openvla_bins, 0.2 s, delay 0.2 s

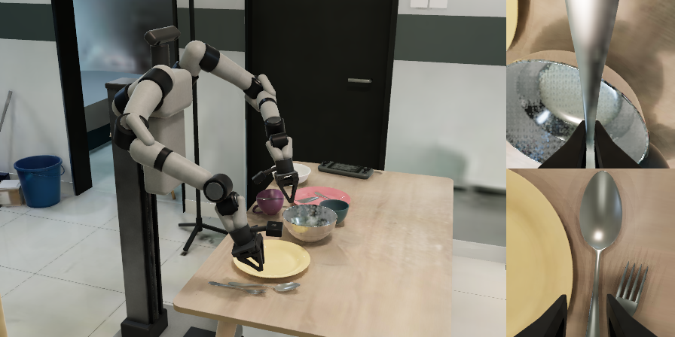R 18 259 1526, 45 81 39, -13 49 -86, 26. L 122 100 1834, 19 97 12, -8 -11 99, 5. Camera 840, 0 -94 -34

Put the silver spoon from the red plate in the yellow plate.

128 128 128 128 128 128 77 110 145 93 123 130 127 0
